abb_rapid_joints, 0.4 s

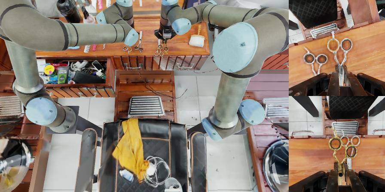R joints 113 -65 101 -126 -91 24, 492 -116 60, 0 0 -100, 0 100 0, 14. L joints 42 -61 99 -128 -91 -31, 510 103 36, -1 0 -100, 28 96 0, 11. Camera -174 -4 950, 32 1 -95, 1 -100 -1
T_ROB_R: MoveAbsJ [113.4,-65.4,101.5,-126.4,-90.8,24.2], vmax, fine, tool0;
T_ROB_R: g_MoveTo 14.0;
T_ROB_L: MoveAbsJ [42.0,-61.1,98.6,-128.0,-90.5,-31.2], vmax, fine, tool0;
T_ROB_L: g_MoveTo 10.7;

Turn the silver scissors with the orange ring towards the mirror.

T_ROB_R: g_MoveTo 0.2;
T_ROB_L: MoveAbsJ [42.0,-61.5,98.9,-128.1,-90.3,-44.2], vmax, fine, tool0;
T_ROB_L: g_MoveTo 0.0;
